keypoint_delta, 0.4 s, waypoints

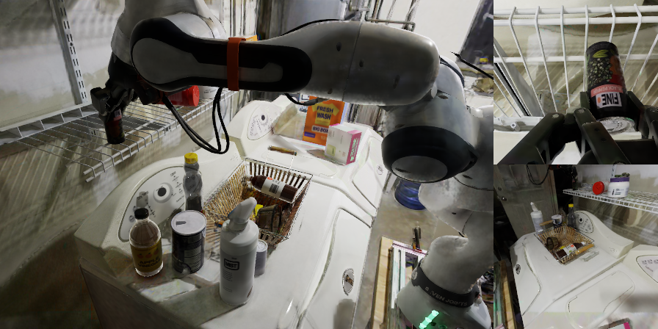R -293 259 622, -53 81 25, -43 0 -90, 40. Camera 634, 3 52 85, 100 -5 0

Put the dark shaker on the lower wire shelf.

R499504499487502465521502537
